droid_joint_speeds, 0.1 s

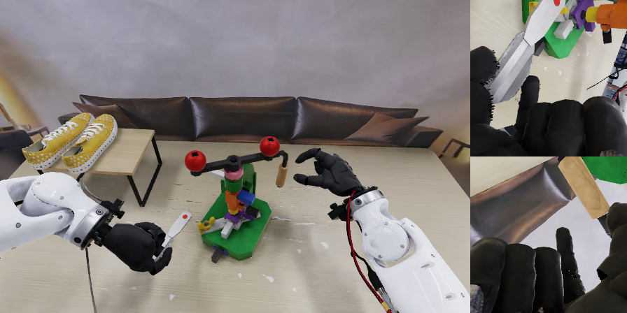R joints -87 -62 80 -86 -22 -21 -3, 528 -173 215, 24 96 -17, -97 24 0, 42, tips -51 -118 198, -29 -167 200, -42 -128 96, -29 -131 86, -8 -124 83. L joints 22 -25 9 -96 123 -8 62, 365 167 129, 39 -15 -91, -36 -93 0, 35, tips -20 128 202, -13 170 188, -28 134 93, -16 135 89, 2 128 78. Camera 83 -17 686, 72 1 -69, 1 -100 -1

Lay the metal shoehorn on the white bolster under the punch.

[0.00, 0.00, 0.00, 0.00, 0.00, 0.00, 0.00, 0.53, 0.000, 0.000, 0.000, 0.000, 0.000, 0.000, 0.000, 0.000, 0.000, 0.000, 0.000, 0.000, 0.000, 0.000, 0.000, 0.05, -0.16, 0.00, -0.34, -0.07, -0.21, -0.43, 1.00, 0.000, 0.000, 0.000, 0.000, 0.000, 0.000, 0.000, 0.000, 0.000, 0.000, 0.000, 0.000, 0.000, 0.000, 0.000]
